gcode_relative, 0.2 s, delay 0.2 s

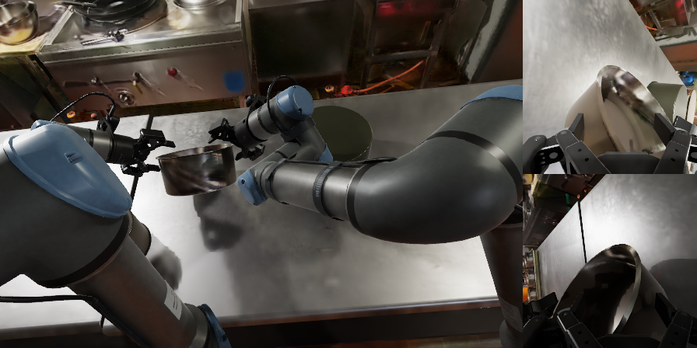R 604 215 152, 21 70 -69, -5 -69 -72, 88. L 576 372 155, 42 -58 -70, 32 -63 71, 88. Camera -18 -7 827, 61 12 -78, 7 -99 -10

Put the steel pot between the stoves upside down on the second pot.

T1 G91 G1 X5.7 Y1.6 Z0.4 A-0.3 B2.0 C0.0 S87.6
T2 G91 G1 X6.0 Y1.0 Z0.1 A-0.1 B2.6 C-0.1 S87.6
